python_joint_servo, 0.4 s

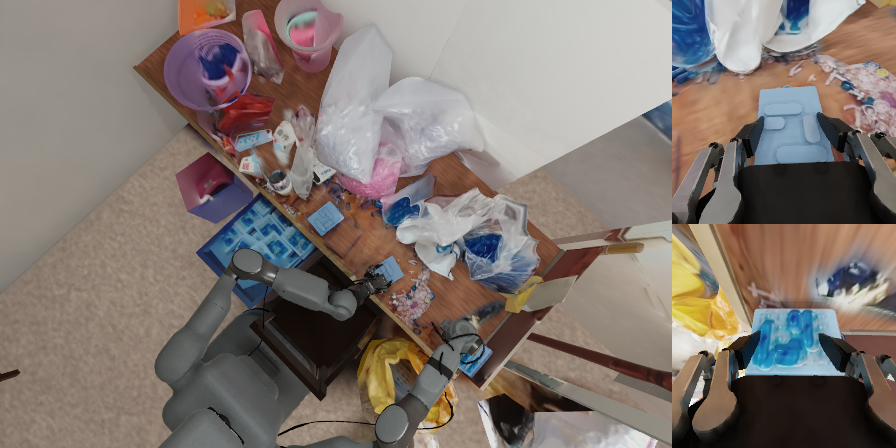R joints 40 65 -114 38 20 -9 -73, 646 -498 69, 1 -51 -86, 100 2 0, 82. L joints -8 -75 57 -82 -106 20 -57, 657 -84 29, 68 -17 -71, -25 -97 0, 71. Camera 504 63 1436, 11 10 -99, 70 -71 1
right.servo_j([0.694, 1.128, -1.996, 0.670, 0.343, -0.151, -1.281])
right.gripper.move(0.082)
left.servo_j([-0.142, -1.316, 1.003, -1.437, -1.848, 0.351, -1.000])
left.gripper.move(0.071)

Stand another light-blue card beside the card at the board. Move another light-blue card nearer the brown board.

right.servo_j([0.692, 1.135, -2.063, 0.641, 0.406, -0.116, -1.253])
right.gripper.move(0.041)
left.servo_j([-0.131, -1.332, 1.010, -1.418, -1.833, 0.337, -0.991])
left.gripper.move(0.031)
